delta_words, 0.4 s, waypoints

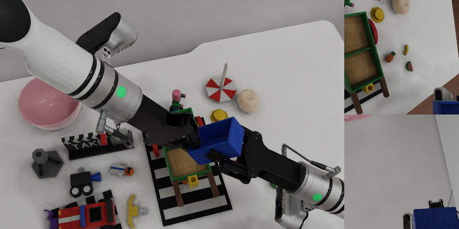R 76 511 218, -90 -30 33, -26 -25 -93, 52. L 29 517 219, 65 75 -10, 76 -66 -3, 12. Camera 804, 0 89 46, 100 0 0

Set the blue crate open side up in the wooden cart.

R right 0 tipaway 0 close 41 L down 3 near 1 tipaway 0 close 2
